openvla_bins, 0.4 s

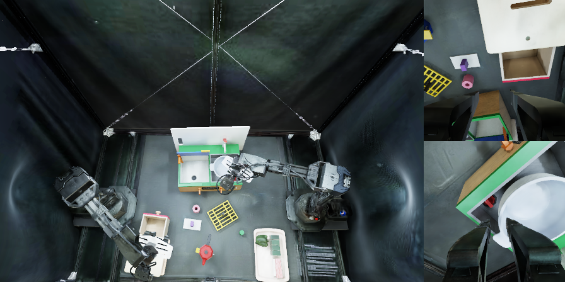R 111 159 1149, -8 39 92, -80 -58 18, 17. L -203 376 953, 7 12 99, -97 -24 9, 38. Camera 1239, 2 -44 -90

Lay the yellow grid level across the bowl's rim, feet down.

101 205 116 102 108 86 112 128 128 128 128 128 128 143
